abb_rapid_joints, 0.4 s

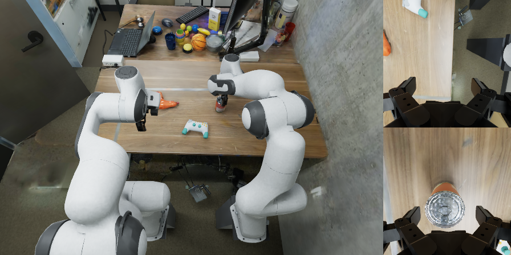R joints 5 27 5 -110 -3 136 56, 612 -137 116, -2 0 -100, -100 -2 2, 85. L joints 1 -42 0 -153 1 113 46, 334 258 332, 3 2 -100, -100 1 -3, 85. Camera -125 44 1156, 46 0 -89, 1 -100 1
T_ROB_R: MoveAbsJ [5.4,27.3,5.1,-110.1,-3.3,136.1,56.2], vmax, fine, tool0;
T_ROB_R: g_MoveTo 84.9;
T_ROB_L: MoveAbsJ [0.6,-41.7,-0.2,-152.7,1.1,112.6,45.7], vmax, fine, tool0;
T_ROB_L: g_MoveTo 84.9;

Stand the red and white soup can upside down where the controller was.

T_ROB_R: MoveAbsJ [5.6,30.6,4.8,-109.4,-3.8,139.5,56.7], vmax, fine, tool0;
